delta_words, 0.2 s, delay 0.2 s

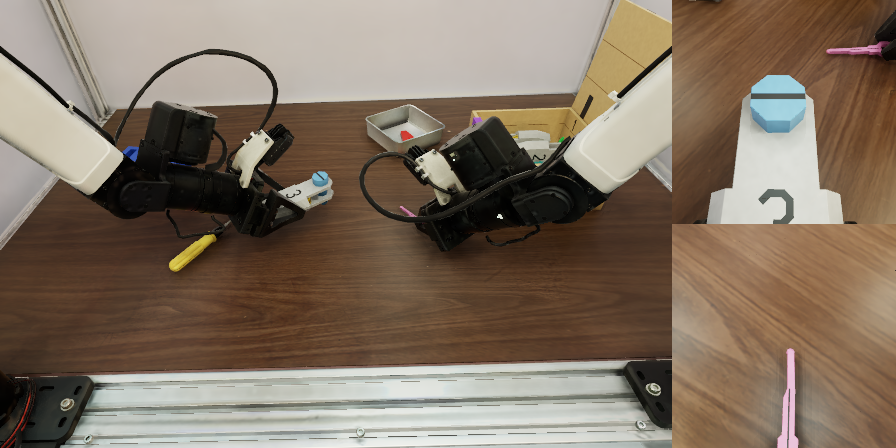R 128 437 497, -38 69 62, 81 -8 58, 18. L -87 397 502, 74 52 43, 51 -2 -86, 55. Camera 454, -2 66 75, 100 3 0

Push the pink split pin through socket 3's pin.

R left 91 up 33 near 55 tipaway 1 cw 3 tipleft 2 close 18 L right 0 tipaway 0 close 41
